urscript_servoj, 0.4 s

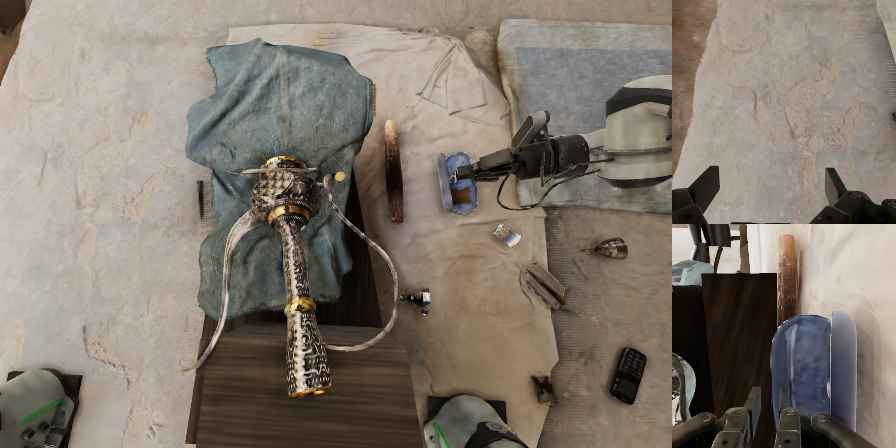R joints -27 54 4 -91 53 85 -57, 555 -462 71, -13 96 -24, 0 -24 -97, 20. L joints 4 -64 7 -162 2 125 7, 345 528 381, 46 -1 -89, 0 -100 1, 88. Camera 297 -196 685, 20 3 -98, 5 -100 -2
servoj([-0.4779, 0.9393, 0.0665, -1.5813, 0.9287, 1.4904, -0.9922]) # right
rq_move(198) # right
servoj([0.0648, -1.1211, 0.1154, -2.8346, 0.0386, 2.1741, 0.1153]) # left
rq_move(0) # left

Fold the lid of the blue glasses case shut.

servoj([-0.4774, 0.9295, 0.0664, -1.5907, 0.9277, 1.4939, -0.9945]) # right
